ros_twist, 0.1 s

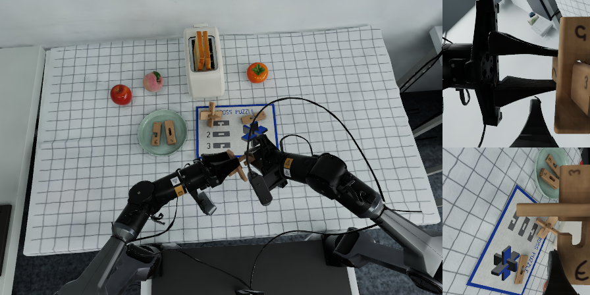R 234 -26 290, 42 52 -75, 66 39 64, 28. L 227 31 305, 40 -91 -9, 56 32 -77, 44. Camera 42 58 974, 31 -1 -95, -6 -100 -1

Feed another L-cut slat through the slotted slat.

right_twist: {linear: {x: 0.000, y: 0.000, z: 0.000}, angular: {x: 0.00, y: 0.00, z: 0.00}}
right_gripper: {position: 0.000}
left_twist: {linear: {x: -0.024, y: 0.021, z: 0.005}, angular: {x: 0.00, y: 0.00, z: 0.00}}
left_gripper: {position: 0.046}
